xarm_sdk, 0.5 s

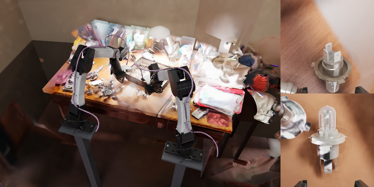R 344 -19 66, 28 39 -88, 81 -59 0, 31. L 381 190 82, 12 -12 -99, -67 -75 1, 32. Camera -674 -285 1038, 69 22 -68, 30 -95 0
right.set_servo_cartesian([343.7, -18.8, 66.0, -180.0, -28.6, 53.8])
right.set_gripper_position(296)
left.set_servo_cartesian([381.4, 190.3, 81.6, 179.6, -9.8, -41.7])
left.set_gripper_position(303)

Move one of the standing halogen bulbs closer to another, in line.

right.set_servo_cartesian([351.5, -5.1, 29.0, -179.9, -31.0, 54.9])
right.set_gripper_position(299)
left.set_servo_cartesian([385.9, 184.9, 40.1, 179.6, -10.2, -41.4])
left.set_gripper_position(305)
